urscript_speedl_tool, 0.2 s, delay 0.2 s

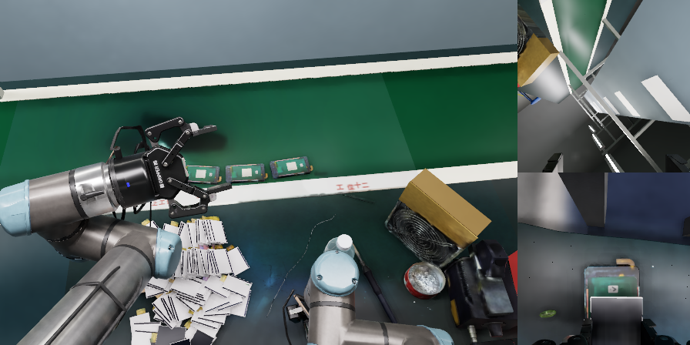R 127 960 211, 0 100 0, -98 0 -21, 44. L -54 528 355, 95 0 31, -23 -64 73, 88. Camera 1000, 0 85 53, 100 0 0

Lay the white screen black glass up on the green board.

speedl(in_tool([0.001, 0.000, -0.002, 0.00, 0.00, 0.00]), a=5) # right
rq_move(170) # right
speedl(in_tool([0.000, 0.000, 0.000, 0.00, 0.00, 0.00]), a=5) # left
rq_move(1) # left
